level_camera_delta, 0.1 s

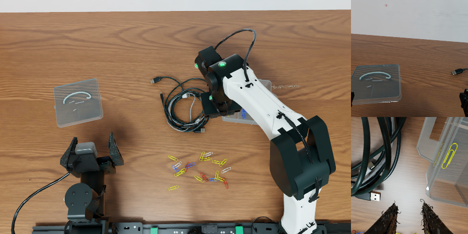R 97 820 303, 1 100 -3, 99 -1 16, 17. L -238 731 200, -11 13 99, 99 -2 11, 86. Camera 897, -3 94 34, 100 3 0

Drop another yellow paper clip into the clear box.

R469491476504481501501 L500500500500500500500
